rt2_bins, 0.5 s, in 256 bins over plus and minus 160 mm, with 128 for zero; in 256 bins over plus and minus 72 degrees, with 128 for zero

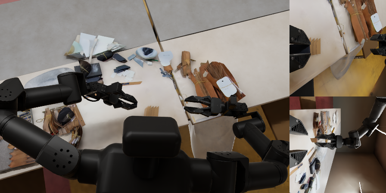R 346 -170 180, 0 100 -1, 100 0 0, 33. L 328 79 133, -1 -77 -64, -100 1 0, 21. Camera -45 8 1295, 34 2 -94, 10 -99 2

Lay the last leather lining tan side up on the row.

0 128 203 113 128 128 128 175 138 105 158 83 128 128 229
